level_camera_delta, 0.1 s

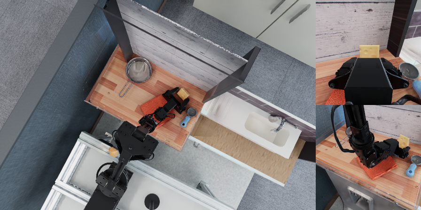R 83 883 117, 69 31 65, 68 0 -73, 50. Camera 902, 0 100 9, 100 0 0

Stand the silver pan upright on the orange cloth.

R496492497500501500501
